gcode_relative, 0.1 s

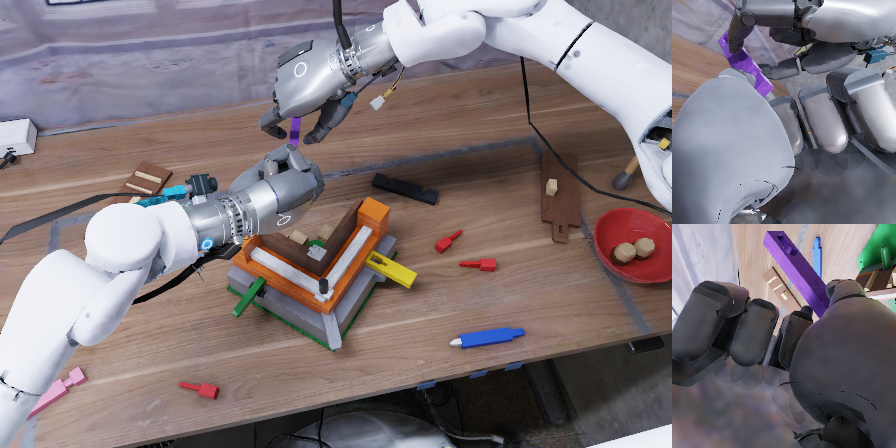R 606 27 298, 25 12 -96, -34 -92 -20, 25, tips -31 -140 247, -29 -174 249, -8 -135 151, 11 -139 143, 32 -146 135. L 556 40 303, 95 -26 -17, -28 -96 -7, 12, tips -19 156 236, -19 175 237, 0 141 147, 18 144 139, 35 150 128. Camera 48 86 883, 55 -12 -83, -21 -98 0

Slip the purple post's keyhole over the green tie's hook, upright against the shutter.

T1 G91 G1 X-2.7 Y-1.5 Z9.7 A0.0 B0.0 C0.0 S28.4
T2 G91 G1 X0.0 Y0.0 Z0.0 A0.0 B0.0 C0.0 S0.0
